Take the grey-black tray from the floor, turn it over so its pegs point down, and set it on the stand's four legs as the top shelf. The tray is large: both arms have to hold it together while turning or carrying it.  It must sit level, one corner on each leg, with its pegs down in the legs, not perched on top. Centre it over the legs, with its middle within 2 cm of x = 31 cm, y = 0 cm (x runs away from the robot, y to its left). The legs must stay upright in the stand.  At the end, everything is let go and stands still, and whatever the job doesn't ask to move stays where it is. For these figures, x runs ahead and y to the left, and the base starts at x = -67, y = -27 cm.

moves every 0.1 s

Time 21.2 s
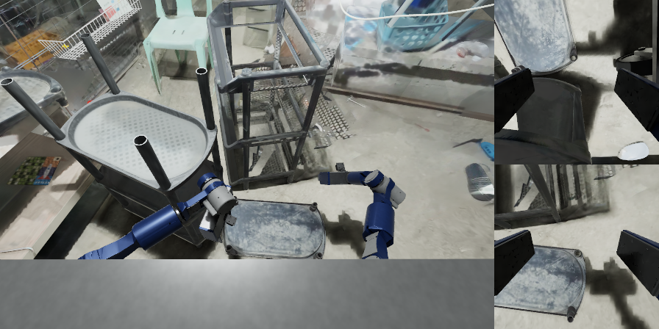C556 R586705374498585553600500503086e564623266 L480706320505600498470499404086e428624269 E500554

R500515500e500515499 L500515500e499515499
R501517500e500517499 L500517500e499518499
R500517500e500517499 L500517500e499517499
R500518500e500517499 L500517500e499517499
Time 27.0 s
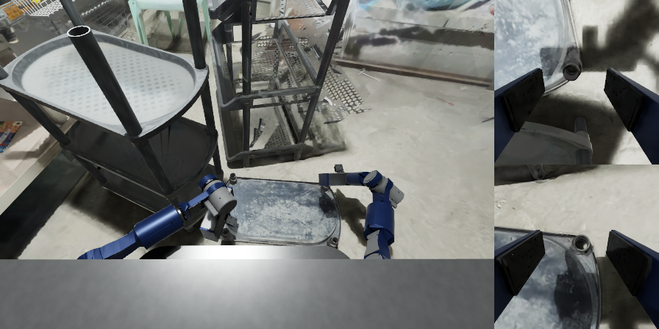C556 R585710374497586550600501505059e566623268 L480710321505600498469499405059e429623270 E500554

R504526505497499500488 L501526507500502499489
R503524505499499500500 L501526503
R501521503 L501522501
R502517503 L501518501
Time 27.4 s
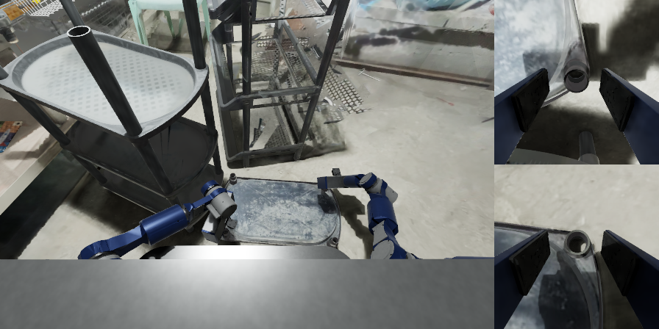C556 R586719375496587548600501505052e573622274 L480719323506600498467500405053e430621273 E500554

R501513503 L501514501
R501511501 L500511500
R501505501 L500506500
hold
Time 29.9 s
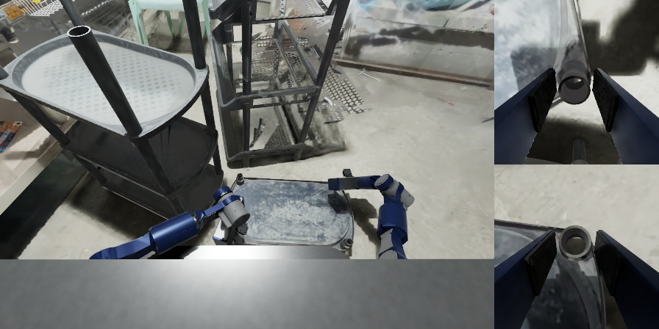C556 R595715372496587549600500507039e575624269 L489716317505600498469500405038e435621269 E500554

hold
hold
R500493500e500494499 L500493500e500493500
R500486500e500487499 L500486500e500486500
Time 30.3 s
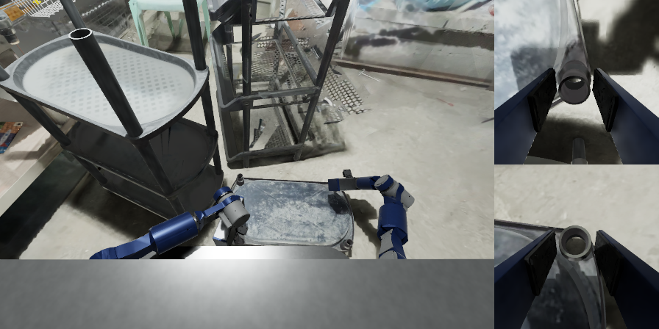C556 R595715372496587549600501507039e575625269 L489716316505600498468499405038e435621270 E500554

R500483500e500483499 L500482500e501482500
R500482500e500483500 L500482500e501482500
R501482500e499483500 L500482500e500482501
R500483500e500483500 L501483500e500482501
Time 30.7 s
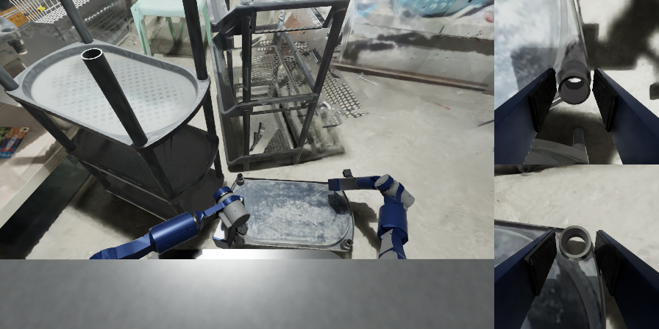C556 R595715372496587549600501507039e575625269 L489716316505600498468499405038e435621269 E500554

R500483500e500483499 L501483500e501482501
R500483500e500483500 L500482500e501482500
R500483500e499483499 L500482500e501482500
R500482500e499483499 L500482500e500482500
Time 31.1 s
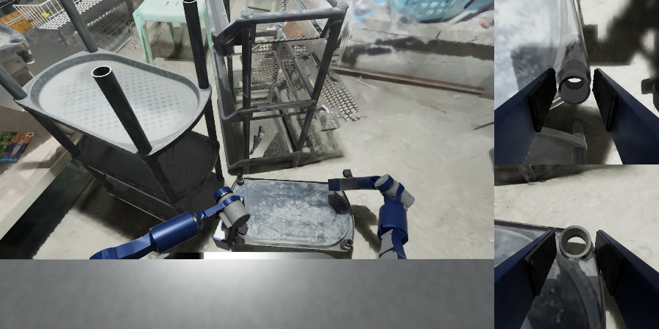C556 R595715372496587548600501507039e575625269 L489716316505600498468499405038e435621269 E500554

R500482500e499483499 L500482500e500482501
R500483500e500483499 L500483500e501482500
R500483500e500483499 L500483500e501482500
R500482500e499483499 L501482500e501482501
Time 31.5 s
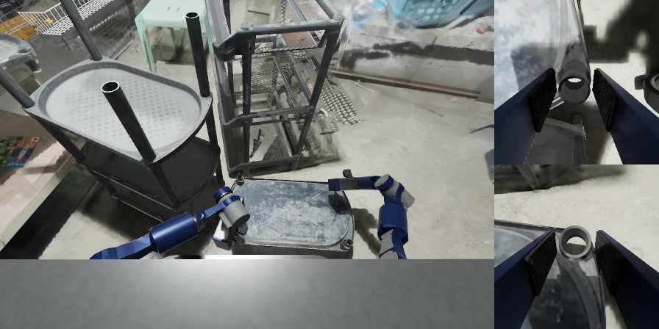C556 R595715372496587548600501507039e575625269 L489716316505600498468500405038e435621269 E500554

R500482500e499483499 L501482500e501482501
R500483499e499483499 L500483500e500482501
R500483500e499483500 L500483500e500482500
R501483500e500483500 L500482500e501483500
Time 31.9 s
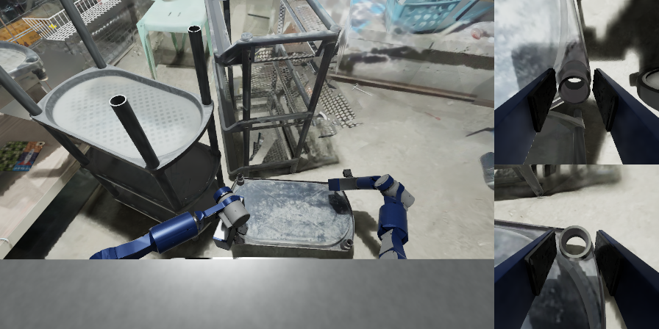C556 R595715372496587548600501507039e575625269 L489716316505600498468500405038e435621269 E500554

R500483500e500483499 L500482500e500483500
R500482500e500483500 L500483500e500482501
R500482500e500483499 L500483500e501482501
R500483500e500483500 L500482500e501482500
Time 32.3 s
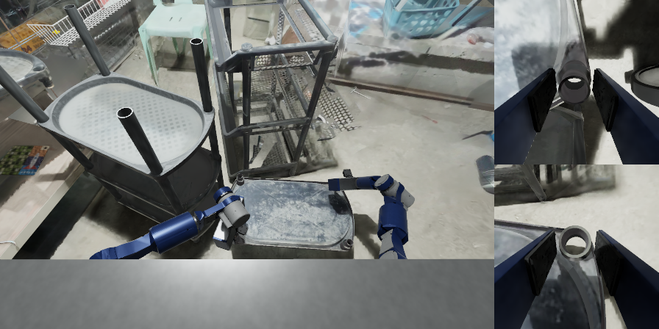C556 R595715372496587548600501507039e575625269 L489716316505600498468500405038e435621269 E500554

R500483500e499483500 L500482500e501482500
R500482500e499483500 L501483500e501482501
R500482500e500483499 L501483500e501482501
R500483500e500483499 L500482500e500483500
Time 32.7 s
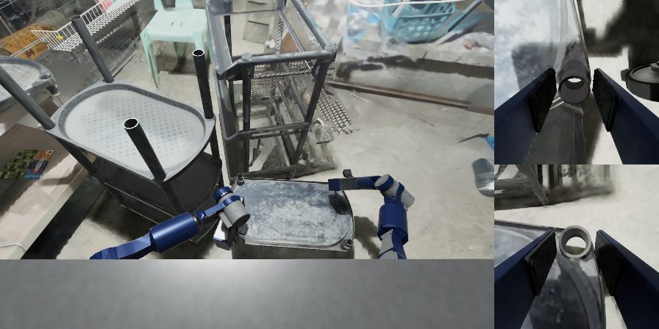C556 R595715372496587548600500507039e575625269 L489716316505600498468500405038e435621269 E500554

R500483500e499483500 L500482500e500483500
R500483500e499483500 L500483500e500482500
R500482500e500483500 L500483500e500482500
R500482500e500483499 L501482500e501482500
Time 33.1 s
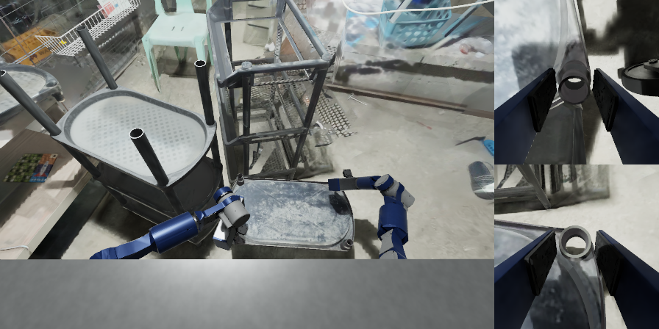C556 R595715372496587548600500507039e575625269 L489716316505600498468500405038e435621269 E500554

R500483500e500483500 L500482500e500482500
R501483500e500483500 L500482500e500482500
R500483500e500483499 L501483500e500482500
R500482500e499483499 L500483500e500482501
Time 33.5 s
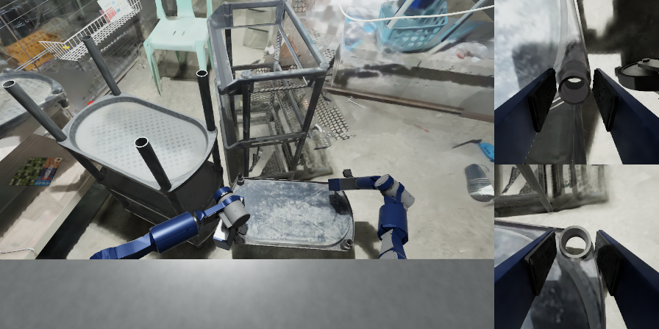C556 R595715372496587549600500507039e575625269 L489716317505600498468500405038e435621269 E500554

R500482500e499483499 L500482500e500482500
R500483500e499483499 L500482500e501482500
R500483500e499483500 L500482500e501482500
R500482500e499483499 L500482500e501482501
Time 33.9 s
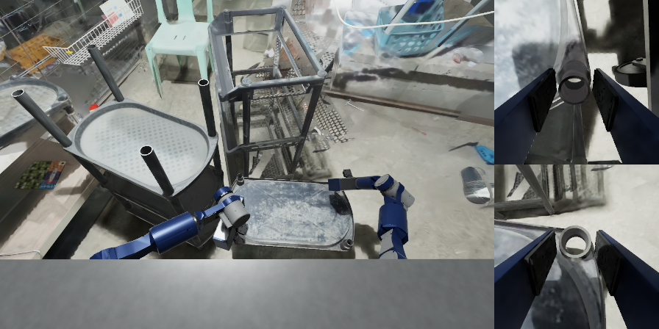C556 R595715372496587548600501507039e575625269 L489716316505600498468499405038e435621269 E500554

R500482500e500483499 L500483500e500482501
R500483500e500483499 L501483500e501482501
R500483500e499483500 L501482500e501482500
R500483500e499483500 L500482500e500482500
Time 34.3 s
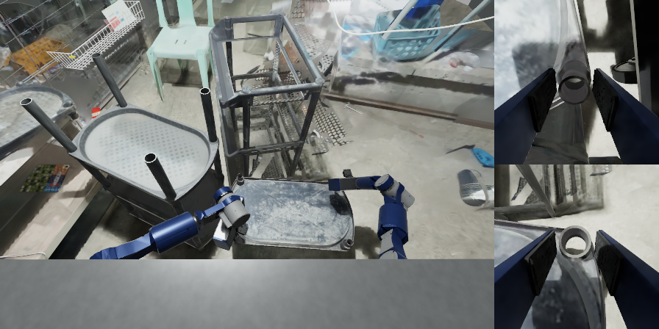C556 R595715372496587548600501507039e575625269 L489716317505600498468500405038e435622269 E500554

R500489500e500490499 L500490500e500489500
R500496500e500497499 L500497500e500496500
Re500500500 Le500499500
Re499500500 Le501499500
Re500500500 Le501499500
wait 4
R500493500e500493499 L500492500e501492500
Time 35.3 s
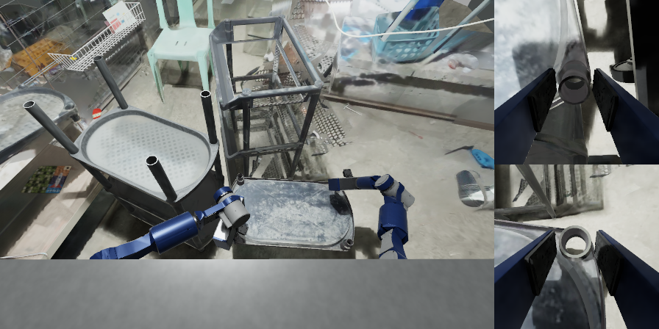C556 R595715372496587548600501507039e575624269 L489716316505600498468499405038e435621269 E500554

R500486500e500486499 L500485500e501485500
R500482500e500483499 L500483500e500482501
R500482500e500483499 L500483500e500482501
R500482500e500483500 L500482500e501482501
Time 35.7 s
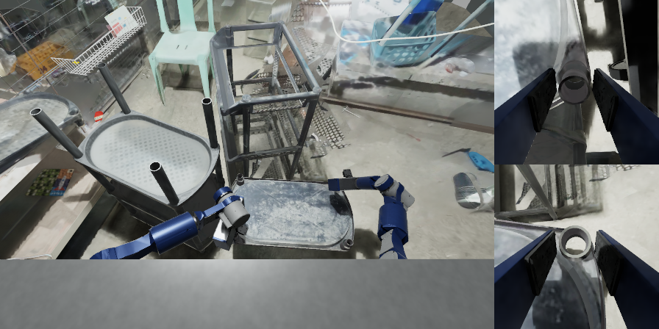C556 R595715372496587549600501507039e575625269 L489716317505600498468500405038e435621269 E500554

R500482500e499483500 L500482500e501482501
R500483500e499483500 L500483500e501482501
R500483500e500483500 L500483500e501482501
R500483500e500483499 L500483500e501482500
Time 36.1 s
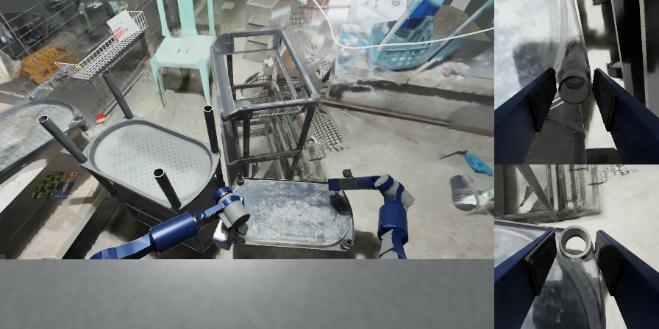C556 R595715372496587549600500507039e575625269 L489716317505600498468500405038e435621269 E500554

R501482500e500483500 L500482500e501483500
R501482500e500483500 L500482500e500483501
R500483500e500483500 L501483500e501482501
R500483500e500483500 L500483500e501482500
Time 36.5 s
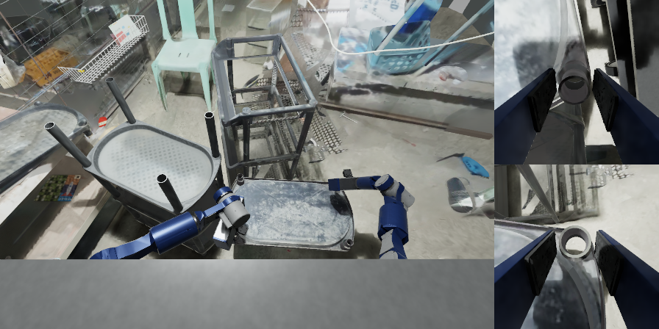C556 R595715372496587549600501507039e575625269 L489716316505600498468500405038e435621269 E500554

R500482500e500483500 L500483500e500482500
R500482500e500483500 L500482500e500482501
R500483500e500483500 L500482500e500483500
R500482500e500483500 L500483500e501483500
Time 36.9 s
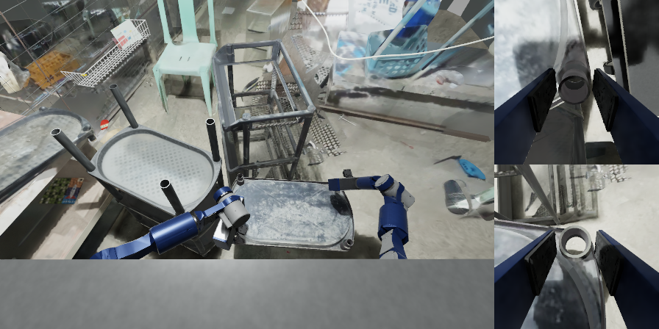C556 R595715372496587548600501507039e575625269 L489716317505600498468500405038e435621269 E500554

R500483500e500483500 L500483500e500482500
R500483500e500483500 L500482500e500482501
R500482500e500483500 L500483500e500482500
R500482500e500483500 L500483500e501482500
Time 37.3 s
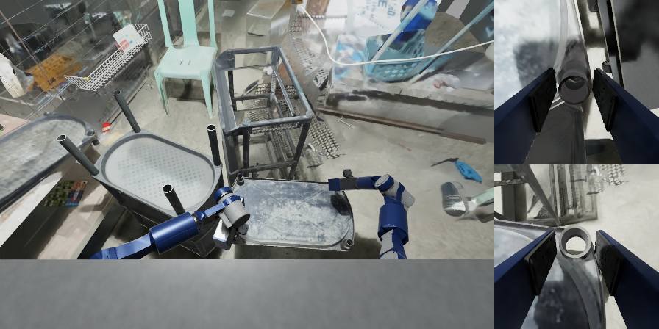C556 R595715372496587548600500507039e575625269 L489716316505600498468500405038e435621269 E500554

R500482500e500483500 L500482500e500483500
R500483500e499483500 L500483499e500483500
R501483501e500483500 L500483500e500482500
R500482501e500483500 L500482500e501482501
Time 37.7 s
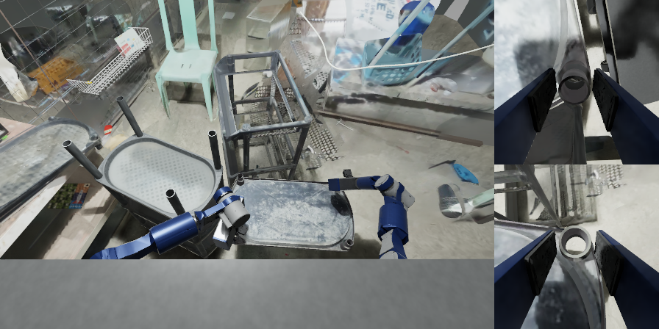C556 R595715372496587548600501507039e575625269 L489716316505600498468500405038e435621269 E500554

R500482500e499483500 L500483500e500482500
R500482500e499483499 L500483500e501482501
R500483500e500483500 L500482500e500482500
R500483500e500483500 L500482500e500482500
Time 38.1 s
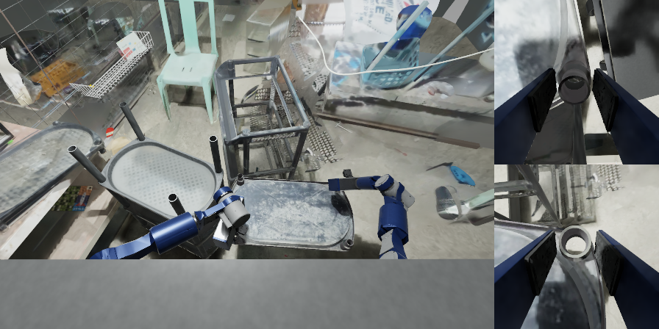C556 R595715372496587548600501507039e575625269 L489716316505600498468500405038e435621269 E500554

R500482500e500483500 L500483500e500482500
R500482500e500483500 L500483500e500482500
R500483500e500483500 L500482500e500482500
R500483500e500483500 L500483500e500482500
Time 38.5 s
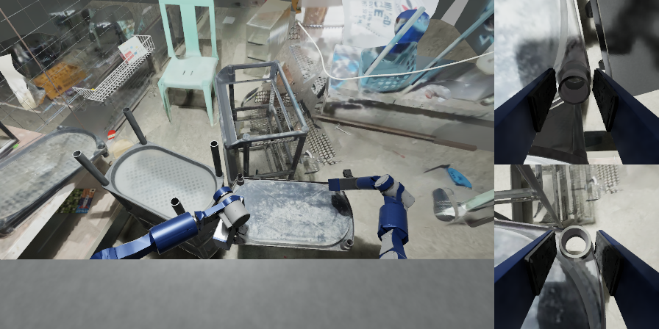C556 R595715372496587548600501507039e575625269 L489716316505600498468500405038e435621269 E500554

R500482500e500483500 L500483500e501482501
R500482500e500483500 L500483500e500483500
R500483500e499483500 L500482500e500483500
R500483500e500483500 L500482500e500482500
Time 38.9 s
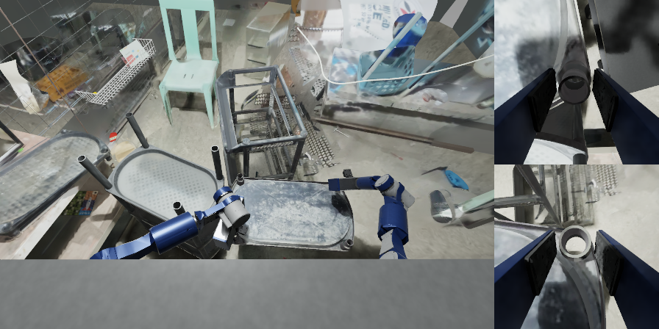C556 R595715372496587548600501507039e575625269 L489716317505600498468500405038e435621269 E500554

R500482500e500483500 L500483500e500482500
R500482500e500483500 L500483500e500482500
R500483500e500483500 L500483500e500482500
R501483500e500483500 L500482500e500482500
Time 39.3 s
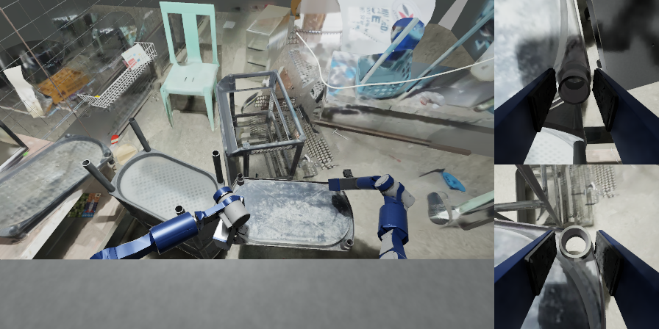C556 R595715372496587549600500507039e575625269 L489716317505600498468500405038e435621269 E500554

R501483500e500483500 L500482500e500482500
R500489500e500490500 L500490500e500489500
R500496500e499497499 L500497500e500496500
Re499500500 Le500499500
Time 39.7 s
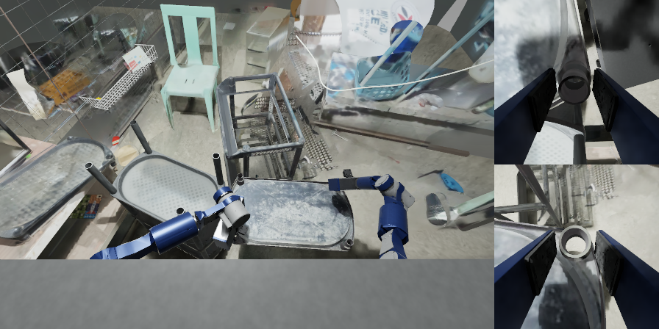C556 R595715372496587549600500507039e575625268 L489716317505600498468500405038e435622268 E500554

Re500500500 Le500499500
Re500500499 Le500499500
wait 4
R497491494505499499490 L500505490504498499490
R494483488510497498490 L500509480509497498490
R490476483512497497490 L498514472512497497490
R489470481514496496490 L498515471514496496490
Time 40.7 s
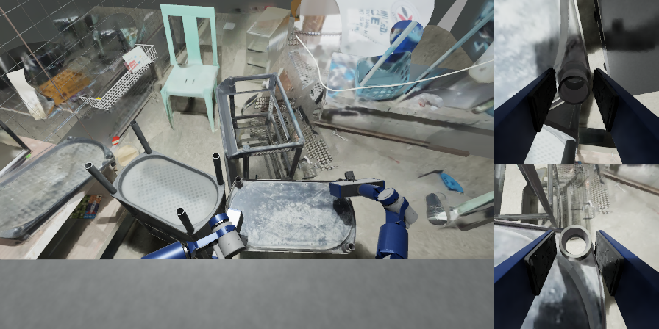C556 R593705367497578562599495511039e570629253 L489719309509599514473516405038e428629253 E500554

R485463480517495496490 L498514473517495495490e482517436
R484457480518495495490 L497513474518495495490e486511433
R482454481518495495490 L497509479518495496490
R481452483518495495490 L497505487518496496490
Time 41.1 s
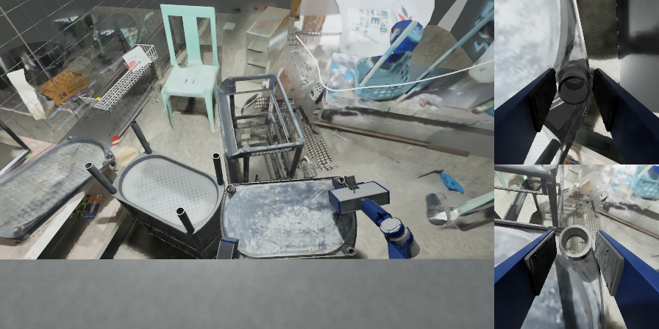C556 R585686360497559581597484516039e570631228 L488724300514590541483543412038e421634230 E500554

R481452485516496496490 L497501494517496495490
R481451488516496496490 L496499499516496496490e498496469
R481451491516496496490 L496495505516496496490e502496476
R481450492515496496490 L498491508515496496490
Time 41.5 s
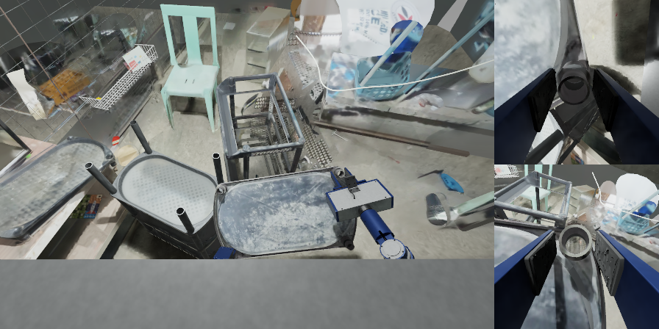C556 R576665355494538592595473517039e577630212 L487723301516576563492565424038e418633220 E500554

R481449494515496496490 L497489513515497497490
R480449496515496496490 L496486518515497496490
R479449498514496496490 L495483521514497496490
R480449499514496496490 L495481524514496497490e501501509
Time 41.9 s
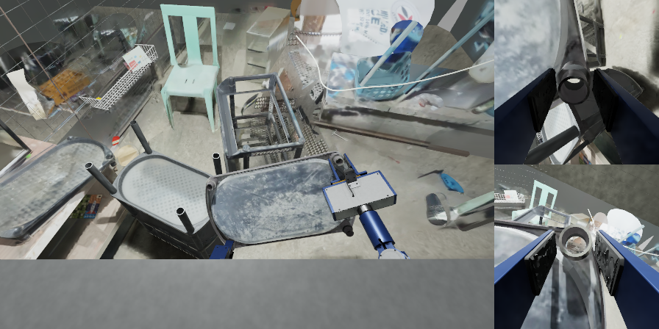C556 R568642353490517598592464516039e586629206 L485717309516559579501580440038e416634223 E500554

R480448501514496496490 L494479527514496497490e504500510
R479448502514496496490 L494476529514497497490
R479448503513497496490 L494474533514497497490
R480449504513497497490 L494473534513497497490
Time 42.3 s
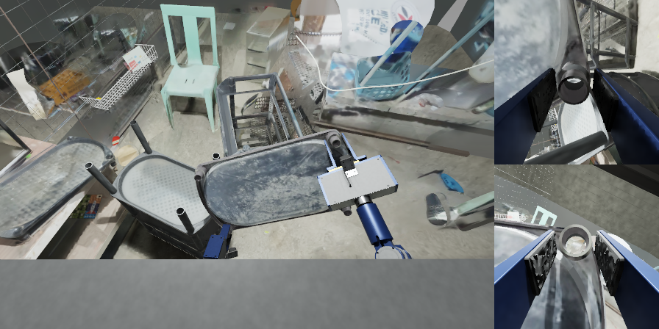C556 R559620354485498599589456513039e592630209 L482707322514541590508590458038e417634230 E500554

R480448506513496497490e507505518 L493470536513497497490
R480448508513496496490 L493468538513497497490
R480448509513497496490 L492467540512496497490
R480448509512497497490 L491465542512496497490
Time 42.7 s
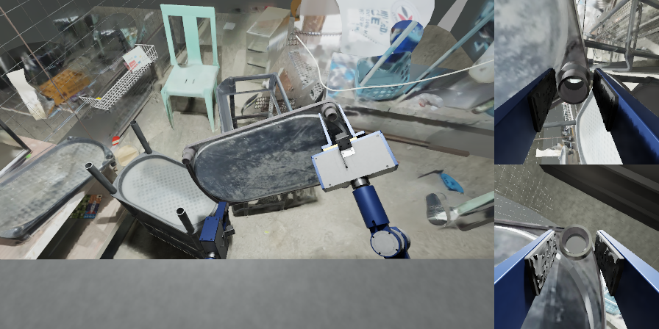C556 R550598358479480596586450509039e593632219 L479693339511523597514596476038e418634240 E500554

R480450510512497497490 L492464542512497497490
R480451511512497497490 L492464542511497497490
R482453511511498497490 L491464541510497498490
R483455512510498497490 L492464541510497498490
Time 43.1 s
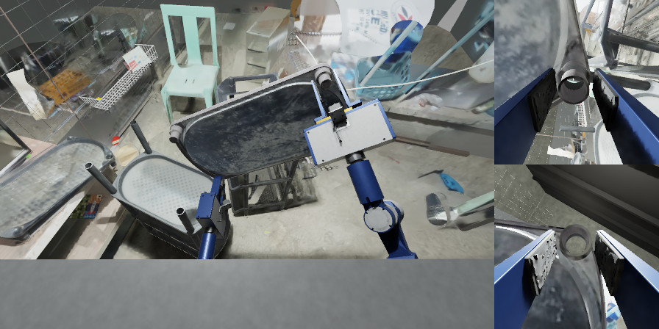C556 R541578363474466590584445503039e592633233 L476678357507506600519598492038e420632251 E500554

R485461511508498497490 L493468536509498498490
R487466509507498498490 L493471531508498499490
R489472508506498499490 L494476525506498498490
R491477507506499498490 L496479522505499499490
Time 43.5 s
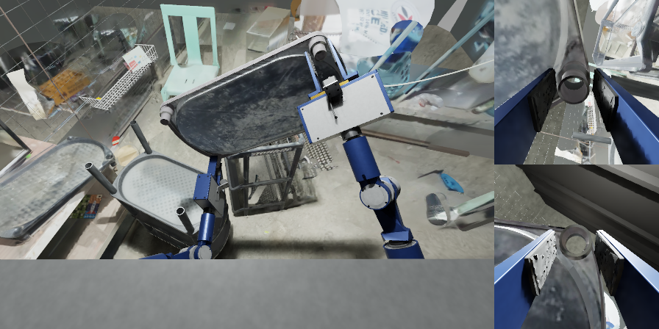C556 R536565367470458586582443500039e591633245 L473667370504495600522597503038e421629260 E500554

R496487504503500499490 L497489512
R500495501 L499496503
hold
hold
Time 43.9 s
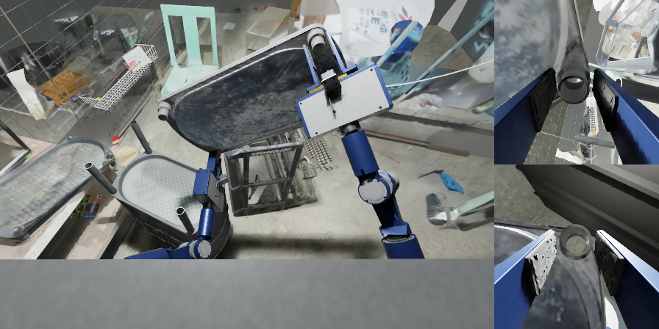C556 R535563368470457585582442499039e590632247 L473665372504494600523597505038e421629262 E500554

L500500500500499501533
L500500500500499501533
L500499500500500500521
hold
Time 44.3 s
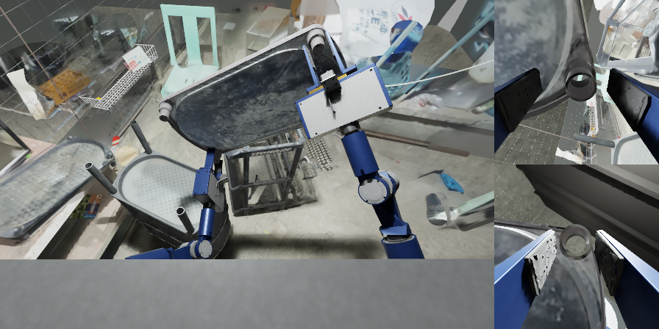C556 R535563368470457585581441499039e590632247 L473664372504494600523597505070e422629261 E500554

hold
hold
L500501489
L499502478
L499500470498501500500
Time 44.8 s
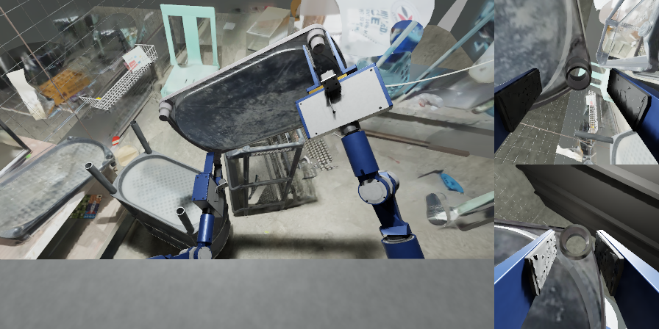C556 R535563368470457585581442499039e590632247 L472664366503494600523597505070e419631256 E500554

L500495466496502499500
L501479471486507496500
L502463477478512493500
L502451481474515491500e476503447
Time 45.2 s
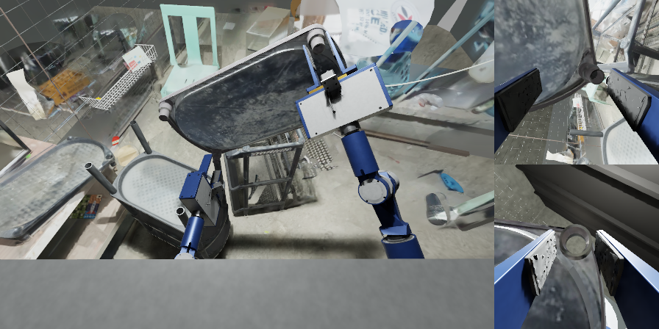C556 R535563368470457585581442499039e590632247 L473654356514515598526595481070e406635239 E500554

L503448484473515490500e486500479
L505441487473516489500e486499519
L510438488471519488500
L511437490473519490500e498489572
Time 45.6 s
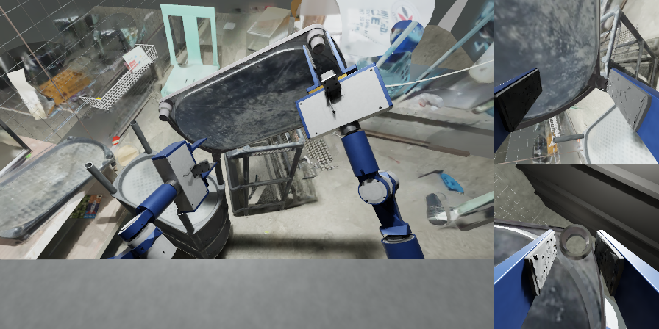C556 R535563368470457585581442499039e590632247 L472634353533545583531578446070e401633246 E500554

L511434491477519491500e511481579
L507436497482515492500e513472580
L500441505486510495500
L499444508486509496500
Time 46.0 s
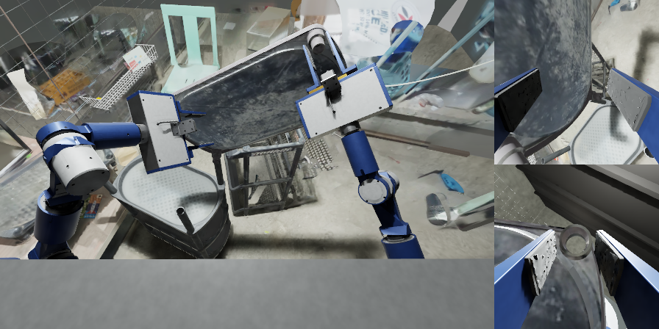C556 R535563368470457585581442499039e590632247 L474609353553561559524556421070e406621278 E500554

L498445510486508496500
L499446512484509495500
L499445515482511494500
L502458525479512493500
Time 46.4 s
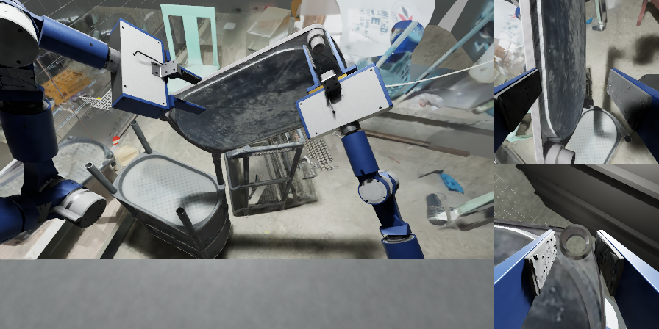C556 R535563368470457585581442499039e590632247 L473588360565569532515530406070e410596302 E500554

L504472535477513492500
L513487535481510493500
L522497534488507496500
L526511518494504498500
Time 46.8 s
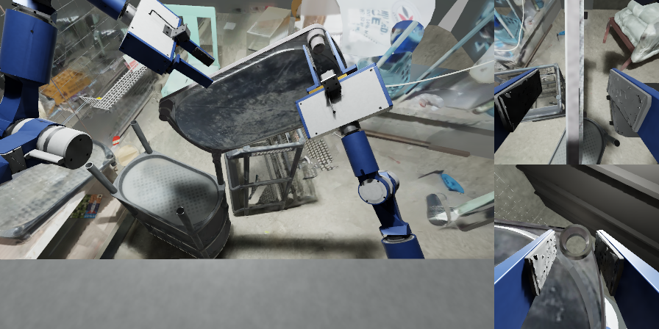C556 R535563368470457585581442499039e590632247 L480585373573568505502505400070e412573312 E500554

L526518505
L523522500
L519519499
L510510499
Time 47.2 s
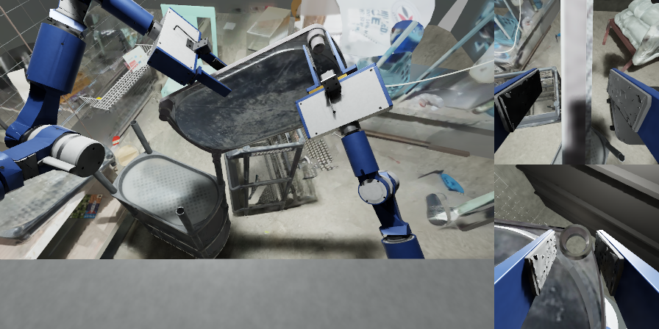C556 R535563368470457585581442499039e590632247 L489593374574568504502504400070e416575311 E500554

L503502500
L500500500
hold
hold
L500500500500500500460
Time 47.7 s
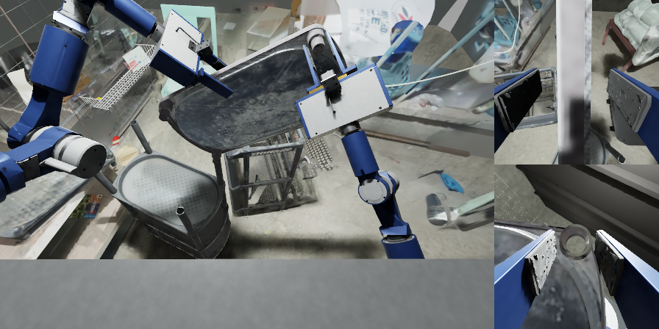C556 R535563368470457585581442499039e590632247 L489593374574567504502504400058e417576311 E500554

L500500500500500500460
L500499500500500500460
L500500500500500500466
L500500501501499500479
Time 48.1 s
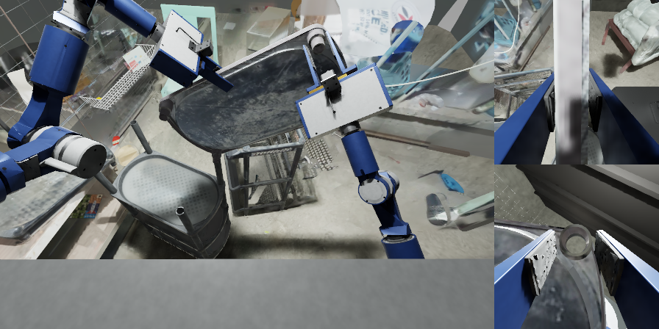C556 R535563368470457585581442499039e590632247 L489593373574568504502504400022e417576311 E500554

L500500500500500500479
L500500500500500500479
hold
hold
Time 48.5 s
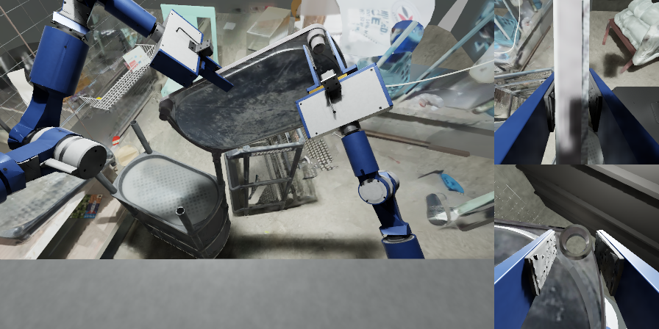C556 R535563368470457585581442499039e590632247 L489593373574568504502504400022e417576311 E500554

hold
hold
R500500500500500500532
R500500499500500500532
R500500500501500499521
